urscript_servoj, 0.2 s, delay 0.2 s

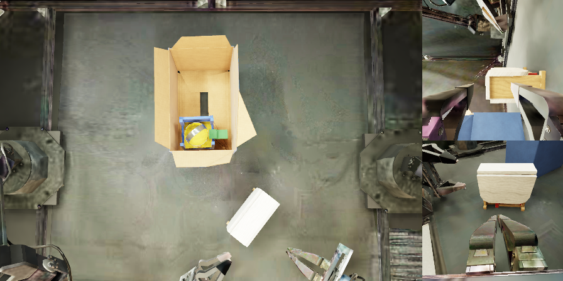R joints 70 23 40 -74 81 154, -190 -185 73, 47 84 -28, 87 -49 0, 0. L joints -46 47 0 -82 -84 132, -203 -37 94, 56 -83 0, 1 0 -100, 49. Camera -11 -10 848, 10 1 -99, 1 -100 -1
servoj([1.2296, 0.4032, 0.6980, -1.2902, 1.4052, 2.6865]) # right
rq_move(255) # right
servoj([-0.8011, 0.8263, -0.0050, -1.4354, -1.4611, 2.3109]) # left
rq_move(14) # left

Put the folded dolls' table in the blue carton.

servoj([-0.7961, 0.8260, -0.0099, -1.4387, -1.4650, 2.3148]) # left
rq_move(9) # left
